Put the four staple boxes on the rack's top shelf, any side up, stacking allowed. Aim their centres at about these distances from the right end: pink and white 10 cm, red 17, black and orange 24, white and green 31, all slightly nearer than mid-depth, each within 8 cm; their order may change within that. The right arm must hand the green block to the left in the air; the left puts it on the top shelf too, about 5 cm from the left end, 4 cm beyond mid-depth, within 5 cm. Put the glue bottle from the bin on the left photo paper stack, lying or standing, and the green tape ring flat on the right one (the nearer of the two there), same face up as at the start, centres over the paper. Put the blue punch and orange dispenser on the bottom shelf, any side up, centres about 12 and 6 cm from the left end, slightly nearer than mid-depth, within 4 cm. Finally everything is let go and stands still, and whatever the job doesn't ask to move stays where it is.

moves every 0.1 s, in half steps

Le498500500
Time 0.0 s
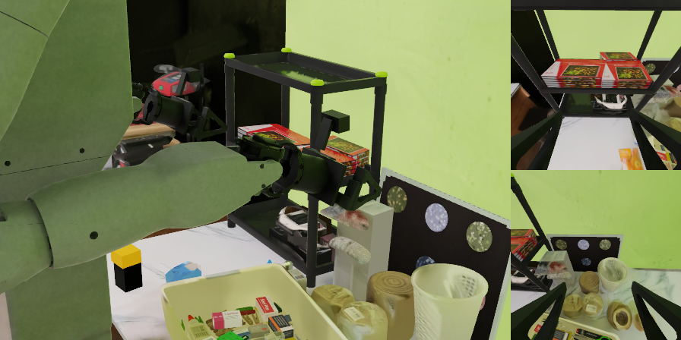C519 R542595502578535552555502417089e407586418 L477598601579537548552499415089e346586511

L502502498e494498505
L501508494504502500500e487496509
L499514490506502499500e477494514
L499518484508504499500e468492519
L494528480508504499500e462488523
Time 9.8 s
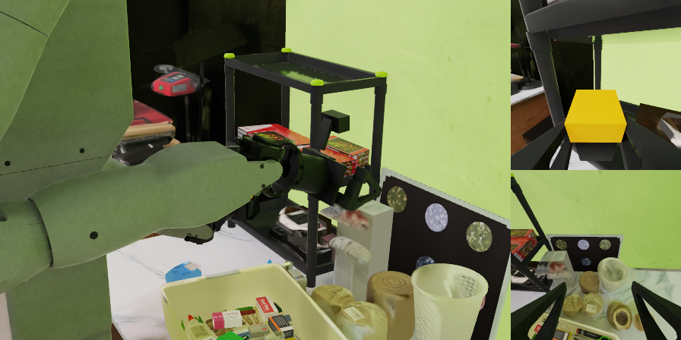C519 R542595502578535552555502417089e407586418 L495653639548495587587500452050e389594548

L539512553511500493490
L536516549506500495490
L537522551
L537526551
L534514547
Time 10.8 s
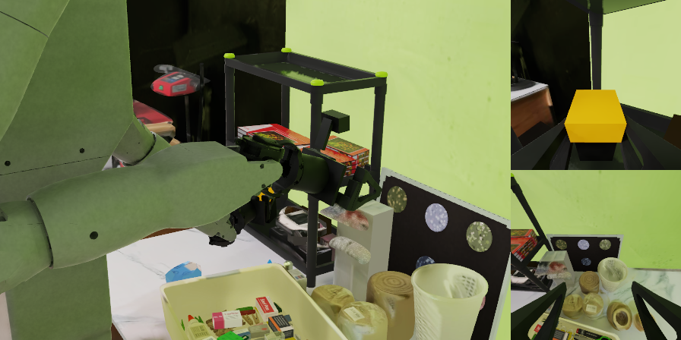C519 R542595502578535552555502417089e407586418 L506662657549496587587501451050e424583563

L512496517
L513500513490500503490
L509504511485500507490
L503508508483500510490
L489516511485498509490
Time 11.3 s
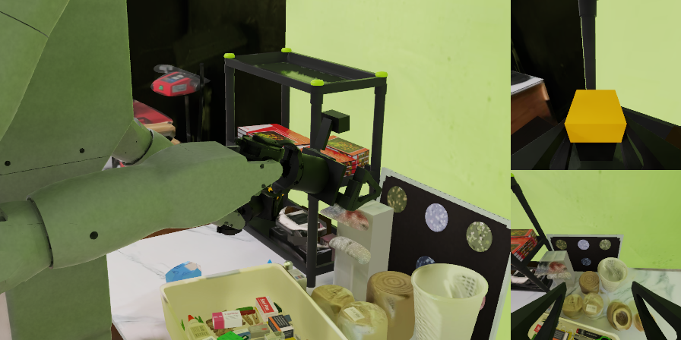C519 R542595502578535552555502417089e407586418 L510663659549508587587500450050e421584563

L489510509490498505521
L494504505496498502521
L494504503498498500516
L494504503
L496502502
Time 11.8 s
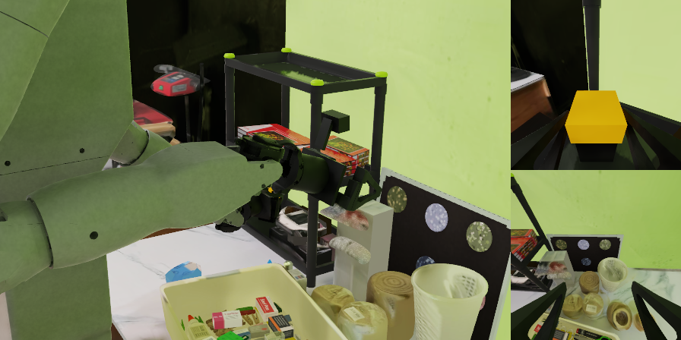C519 R542595502578535552555502417089e407586418 L509663660549511587587501451069e419585562

L496502500
L496502500
hold
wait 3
L495500494502500498500
L491500487
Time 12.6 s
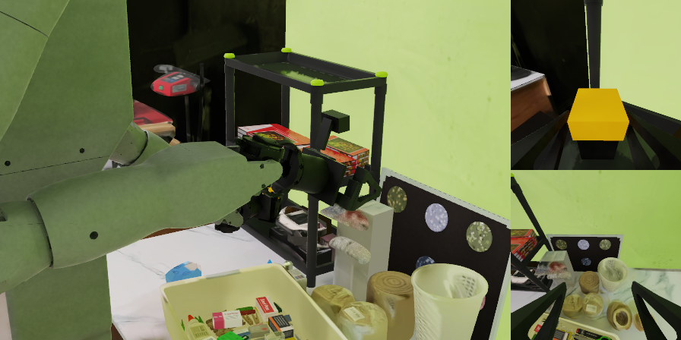C519 R542595502578535552555502417089e407586418 L509664659549511587587500451069e418586562

L481502472504500498500
L474504458506500497500
L470508450508500497500
L469506447508502497500
L466492437
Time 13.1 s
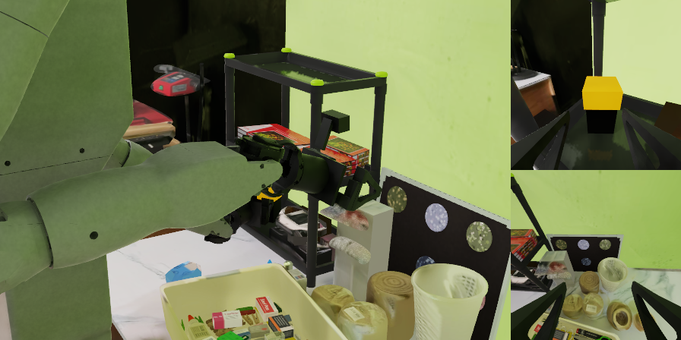C519 R542595502578535552555502417089e407586418 L502663650548506588588500452069e407590555

L461480427
L448478410496504502500
L439482403495504507500
L451486422494504505500e401514449
L450492416494510505505e399506453
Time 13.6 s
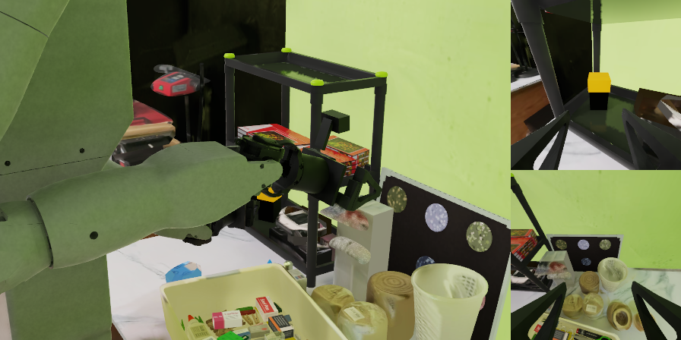C519 R542595502578535552555502417089e407586418 L493658633550509586587500450070e385595544

L464500437496510504505
L455506428495512507500
L467506447497508506500
L459500427494514505500
L469510443494510505500
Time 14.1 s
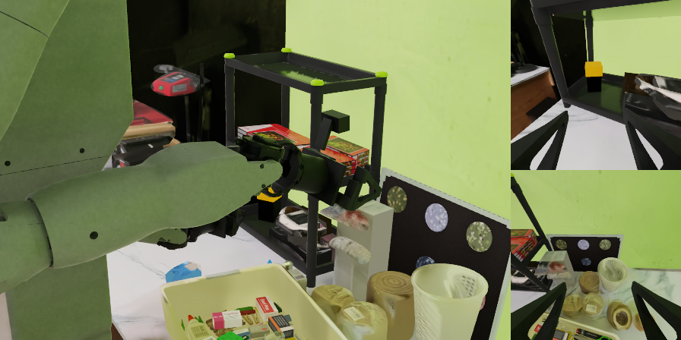C519 R542595502578535552555502417089e407586418 L485658618557514581582501442073e368594537

L455508422494516505500
L439516401491518509508
L429510378491522509508
L420520371489522511508
L423520374489524511505
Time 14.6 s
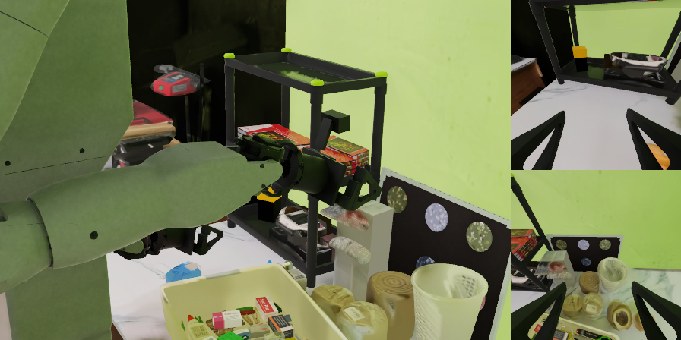C519 R542595502578535552555502417089e407586418 L471660593568524569571501430082e346589530

L425514382489522511506
L430510388491520511500
L441508403493518509505
L453508418493516507500e444468501
L467506447496510504500e462478507
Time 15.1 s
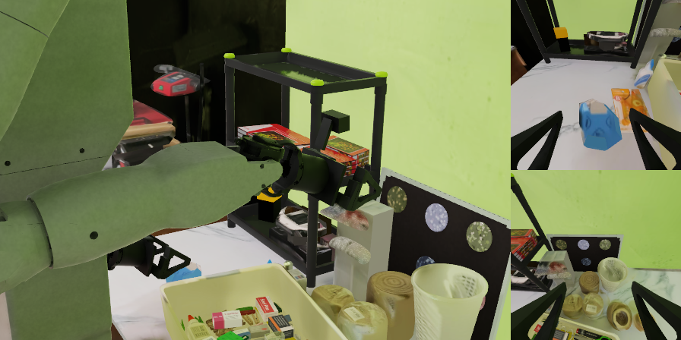C519 R542595502578535552555502417089e407586418 L457663569576534556559500420088e329580526

L479502470498508502500
L491498491
L500496496
hold
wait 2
L508520503500498500500
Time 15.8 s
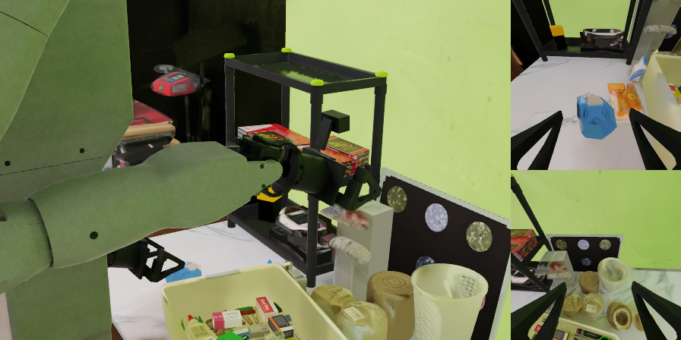C519 R542595502578535552555502417089e407586418 L455663567577535554558500418088e327579528

L517544509498496500500
L521552512
L525544512
L521536510
L515532509
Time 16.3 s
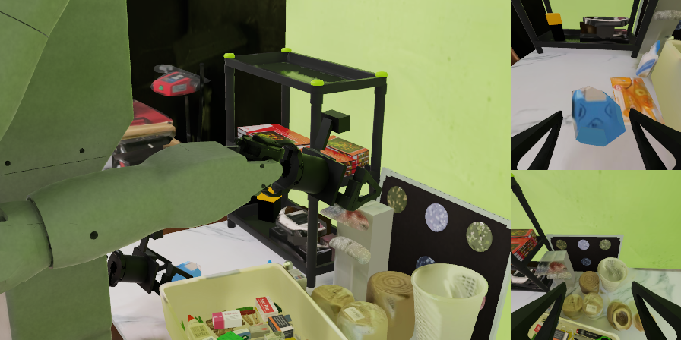C519 R542595502578535552555502417089e407586418 L459673570576535555559499419088e335584527

L512524505
L510518501
L508514499
L506512499
L504508500
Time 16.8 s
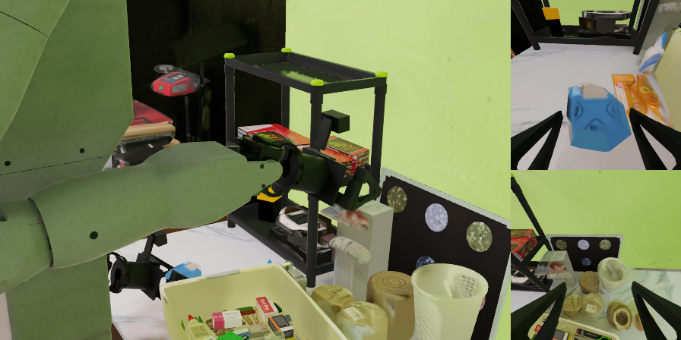C519 R542595502578535552555502417089e407586418 L460677571576535555559499419088e339585528

L504502500
L502500498500500498472
L502500498500500498472
L502500498500500500483
L502502498500500500489
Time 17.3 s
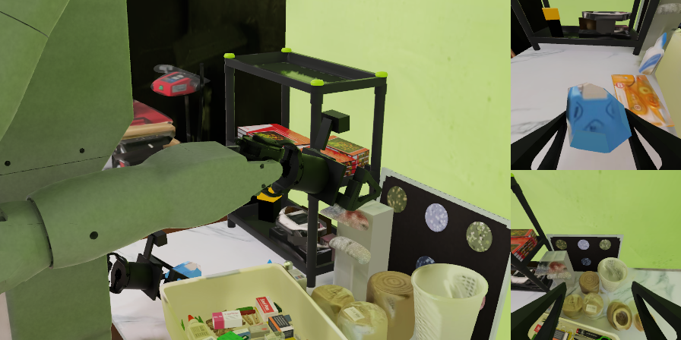C519 R542595502578535552555502417089e407586418 L460677571576535555559499419072e339586528

L502500498500500500489
L500500498500500500489
L500490498
L500478500
L500454502
L496438502
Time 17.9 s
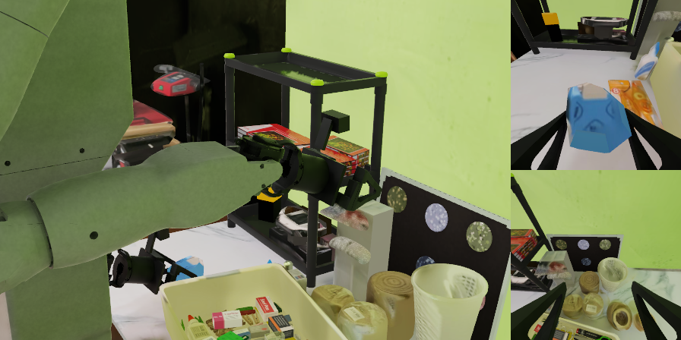C519 R542595502578535552555502417089e407586418 L462672570576535555559498419072e337585528

L494428503
L492426505
L492452503
L494482503
L494502503
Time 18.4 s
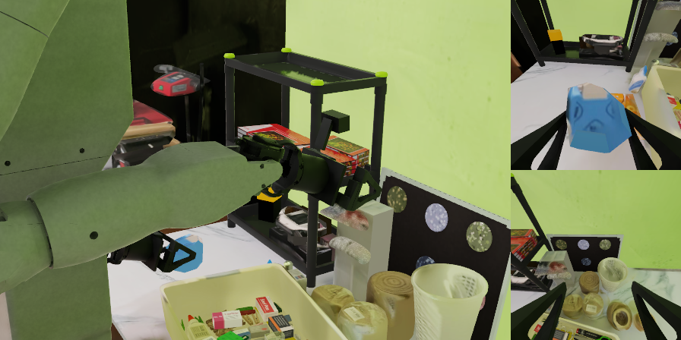C519 R542595502578535552555502417089e407586418 L462660570576534554559498419071e330581528

L496502502
L496500502
L496500504
L496500502
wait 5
L506500520500504500490
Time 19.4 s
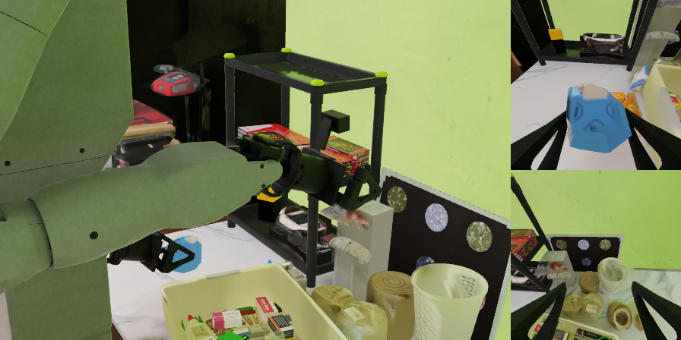C519 R542595502578535552555502417089e407586418 L461660570576535554558498419071e330581530

L511500539500506498490
L525496580502512496490
L538492611505518493490
L546488630507520491490
L544486635507520491490
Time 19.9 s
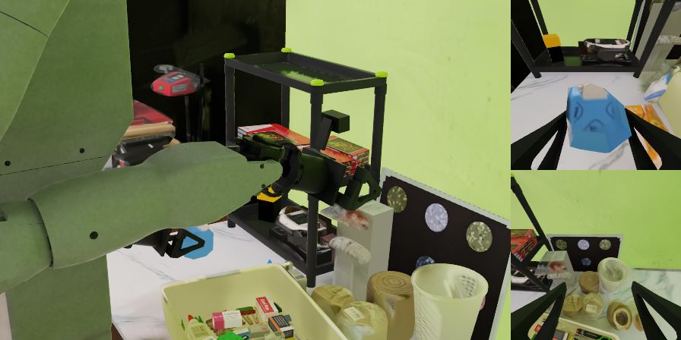C519 R542595502578535552555502417089e407586418 L467661590584532543547497412071e334582544

L545488628505520492490
L545488627505520492490
L543488627505518492490
L543486627507518491490
L538486607505516492490
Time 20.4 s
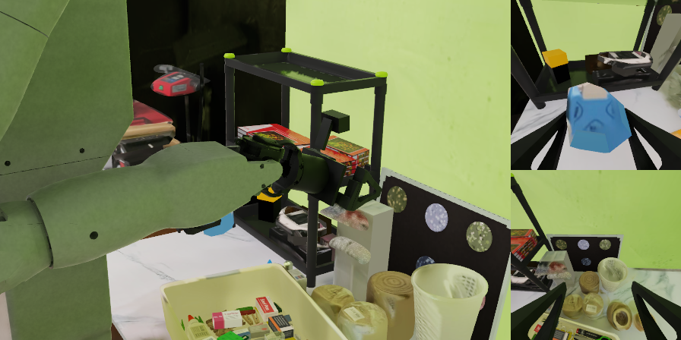C519 R542595502578535552555502417089e407586418 L476660618592526528530497405071e345583564

L534488589503512494490
L523490560504508496490
L517492537504504496490
L511494513
L504500502
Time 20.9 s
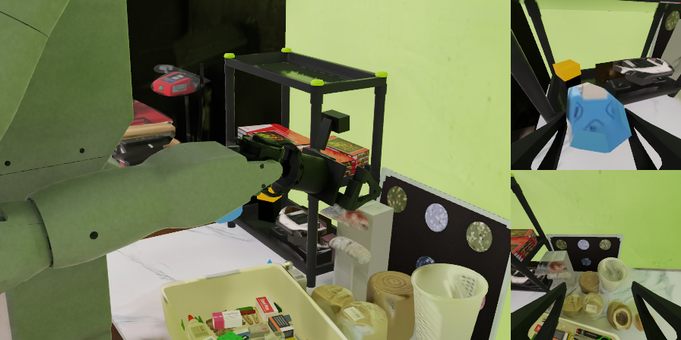C519 R542595502578535552555502417089e407586418 L480658630594523525525499403071e352583571

L504500496
L504500496
L504498496
L504498496
L504498496
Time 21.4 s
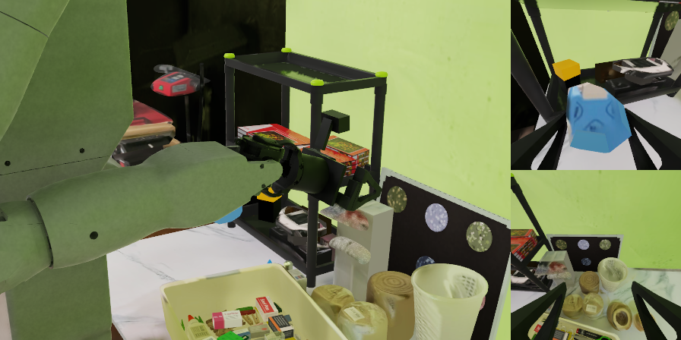C519 R542595502578535552555502417089e407586418 L480658630594522524525499403071e353584571

L504498496
L502500500
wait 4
L529500509500502496490
L556502517501504494490
L560498521501502494490
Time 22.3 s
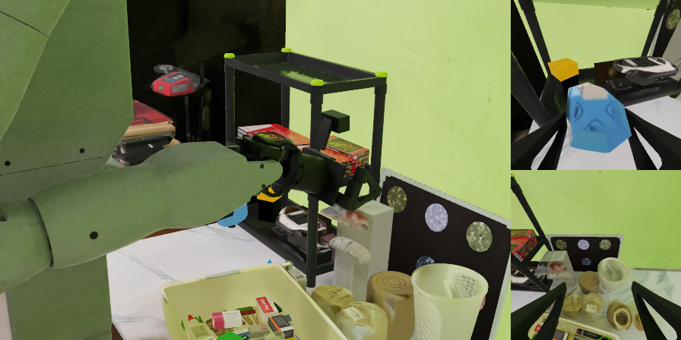C519 R542595502578535552555502417089e407586418 L485660632595521523524498403071e359585572

L566492522503504492490
L568498524503504490490
L554506523503502494490
L560502517503502494490
L564506514503502494490
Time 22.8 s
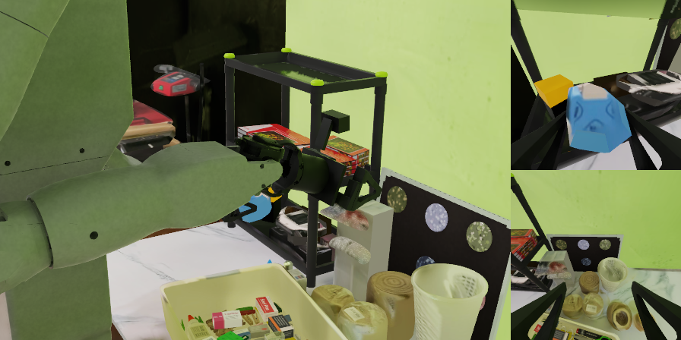C519 R542595502578535552555502417089e407586418 L499660636597513521521499402071e375587573

L543510514
L543506508
L539512507500502502490
L527522512499500506490
L523518506497500512490
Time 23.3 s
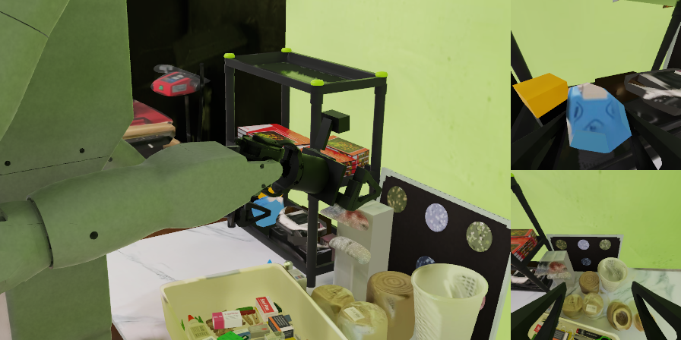C519 R542595502578535552555502417089e407586418 L508664638597515521521498402071e389587574

L514520503496500518490
L506522501496500518490
L502518504497502514490
L501516508497500516490
L501514508496500518490
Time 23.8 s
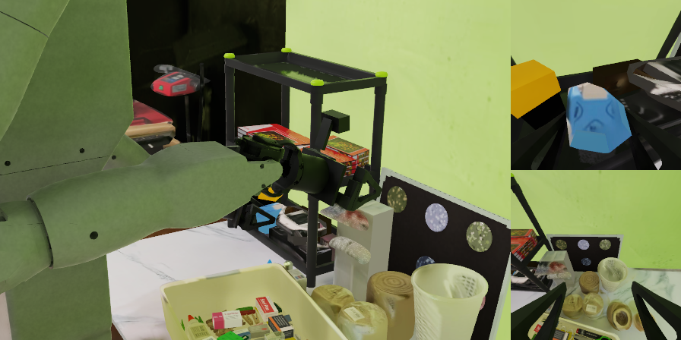C519 R542595502578535552555502417089e407586418 L510669638594529519521497402071e390587575

L501512506496500518490
L498512504498500518490
L500506504499500512514
L500500502500502504513
L498502502500502502511
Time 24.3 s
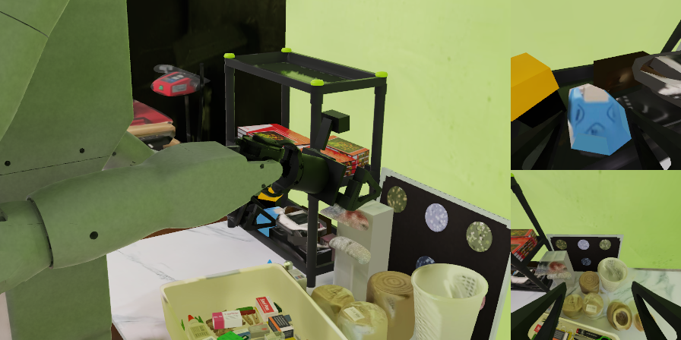C519 R542595502578535552555502417089e407586418 L510671638591538518521496402082e389586577

L496502502
L496502502
L496502502
L496504502
L498504500
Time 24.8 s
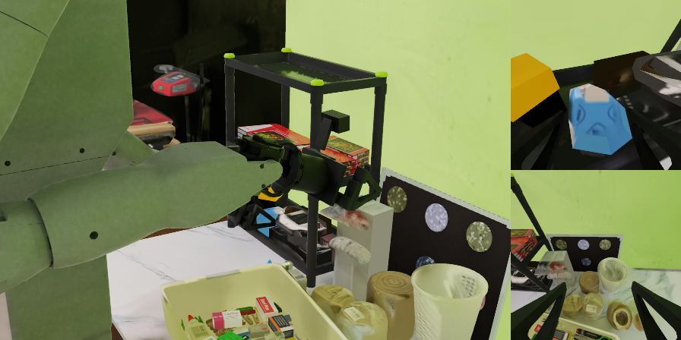C519 R542595502578535552555502417089e407586418 L510671638591538518521497402083e389586577

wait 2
R496506500500500502500e500500496
R486520503501504508500e503496484
R470542505500506518500e505492465
R448568503496506526500e507488447
R431592492489508533500e508482433
R408610486483508538500e509476425
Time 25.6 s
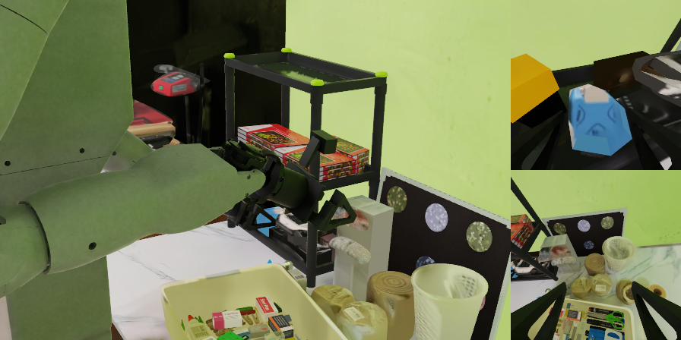C519 R531609503573551545547510412089e408584409 L510671638591538518521497402083e389586577

R392618477478506542500e513472421
R380620462472504543500e515470420
R373614453469500539500e517468422
R375600447469498537500e516468430
R386582442469496531500e515470440
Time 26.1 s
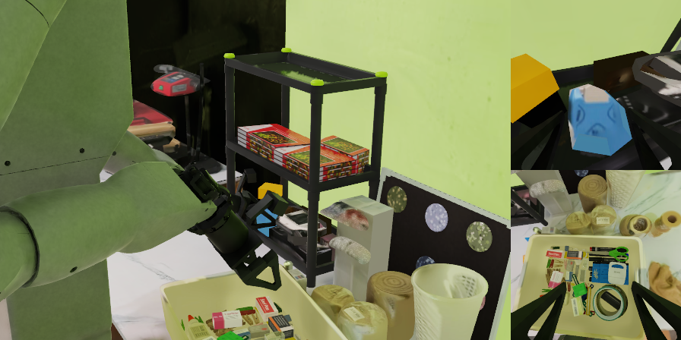C519 R501636494550582528542505409089e411578392 L510671638591538518521497402083e389586577

R415558449474496522500e512478455
R449534466485498513500e510486473
R480514484494498505500e505494488
R495504494
hold
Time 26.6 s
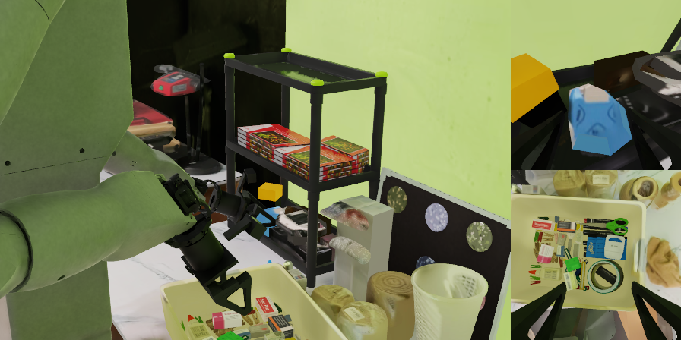C519 R491642489542588520543500410089e412574386 L510671638591538518521497402083e388586577

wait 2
L492496499
L484494495
L465488493
Re481502514 L449488490
Re477502516 L431482488
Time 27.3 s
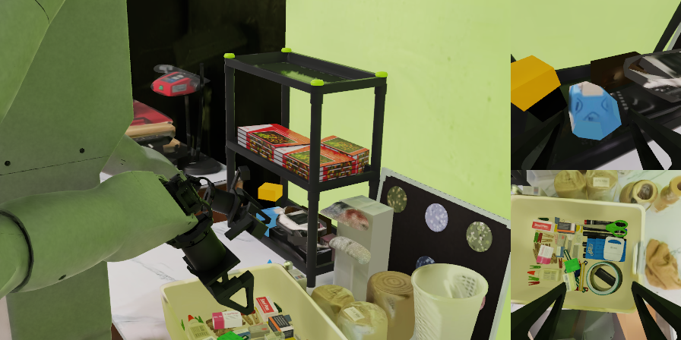C519 R492642488544588520543499410089e412575387 L505668636591538517520497402083e380586577

L418478485
R479544516497506512460 L410468480
R489542511497506510460 L430478484
R486566523495510514474 L428474480500500500500
R496534522499506508495 L451478486
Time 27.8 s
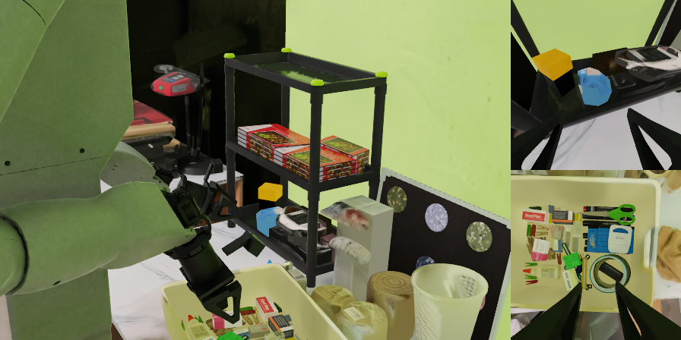C519 R488652490537592516539500408047e408577394 L488661632590539518520497402083e358583576

R497562516497506508484e485522554 L443460473501502494496
R499536512500502504482e483512538 L448470478501500494500
R495564508497504506490 L439456467501502492500
R497538508 L448470475501502494500
R500540504 L443456463501504490494
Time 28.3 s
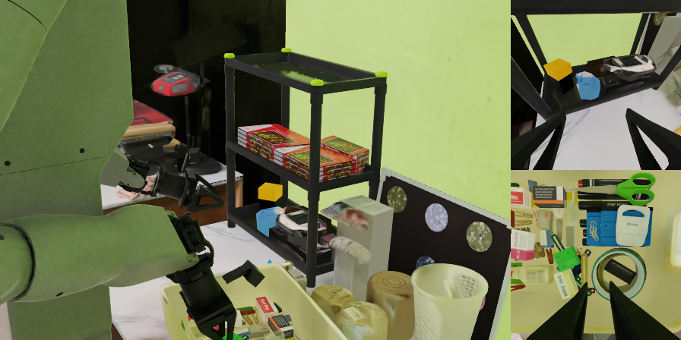C519 R486664492532594512537500407029e407581402 L477652626593533516518498402078e342578575

R507514507 L451466472501502492494
R506526503 L444450461501504490500
R506518501 L453464468501502492500
R504522502 L442452461501504488495
R504512502 L451464470501502492495
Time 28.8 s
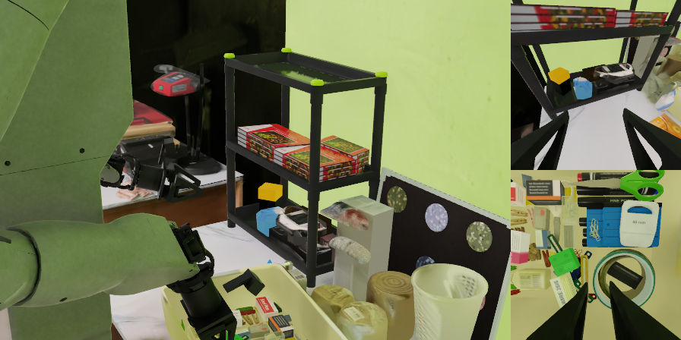C519 R486669492532594513536500407029e408582403 L465641618596525514515498401070e328571573

R506514503e493504515 L444452461501504490500
R506510501e489502513 L453462468501504492500
R502512502 L447452465503504490495
R502506504 L455464470501502492495
R504508504 L446454463501502490500e448448503
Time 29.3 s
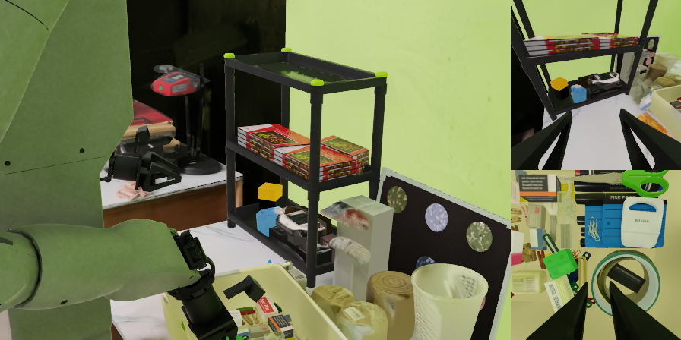C519 R486672492532594513536500407029e408582404 L454631611598517512512499401063e316561572

R504506504 L455464468499502492500e458456506
R504506504 L451458464501506492500
R504506504 L449454464501504490500
R502504504 L457462470501502492495
R502500504 L467478473500502496495
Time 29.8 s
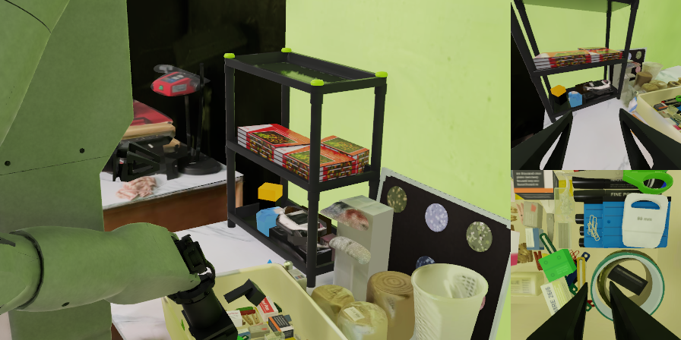C519 R486674492532594513536500407029e408583405 L444622603599511509509500400060e306552572

R504498504502500500471 L483490487
R504498504502500500471 L496490498
R502498504500500500484 L500494504
R502498502500500500493 L502494502
R502500502500500500493 L502494502
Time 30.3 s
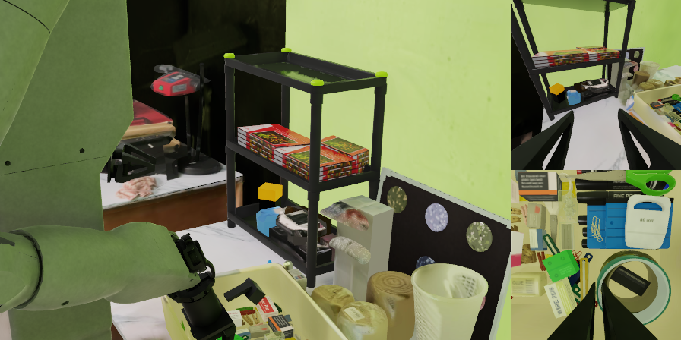C519 R486673493532594514536501407008e408583405 L442621602599511509509499400058e305550572

R502500500500500500493 L500494502
R502488500 L502494502
R500478498
R498456500
R498440500
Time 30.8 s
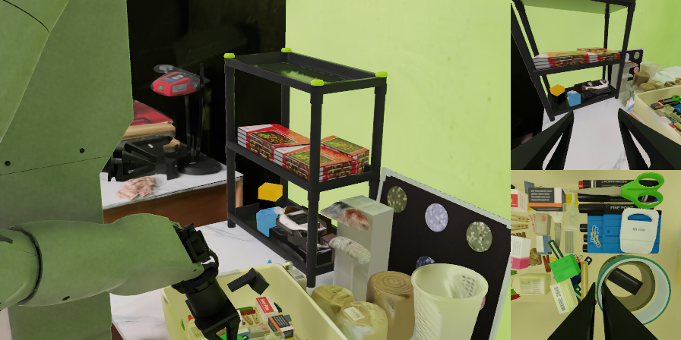C519 R488667493533593513537500407008e407582405 L442621602599510509509499400058e305550572

R494430499 Le501494512
R492426501 Le501494512
R494454501
R494484503
R494504499
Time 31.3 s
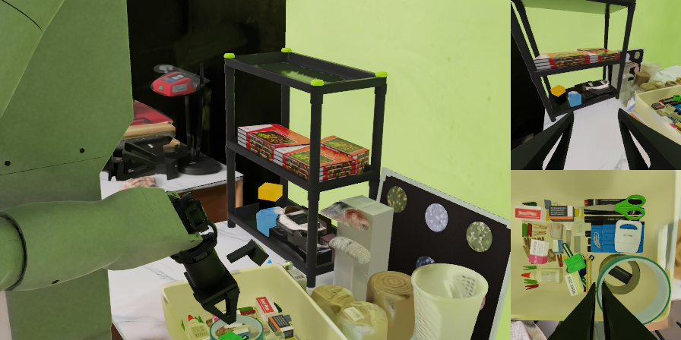C519 R488656494533593514537501407008e403580404 L443620603599510509509500400058e305549573

R496504498
hold
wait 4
R502488500502492496493
R506476501503486490493
R516452505508470481493
